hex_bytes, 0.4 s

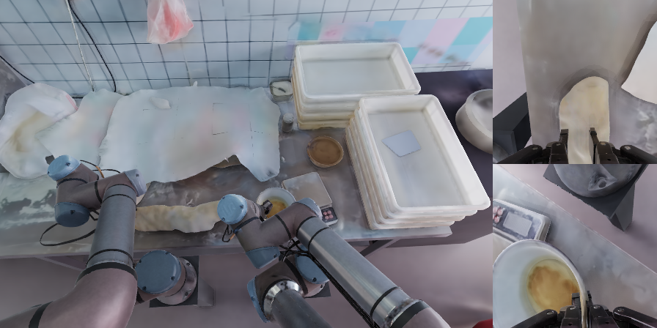R 45 941 326, 30 92 25, -70 39 -60, 7. L -423 933 343, 28 96 -7, -2 8 100, 25. Camera 1041, -1 86 50, 100 1 0

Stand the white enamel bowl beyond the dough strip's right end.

82481C8107FC807805FF3800800800800800800B84
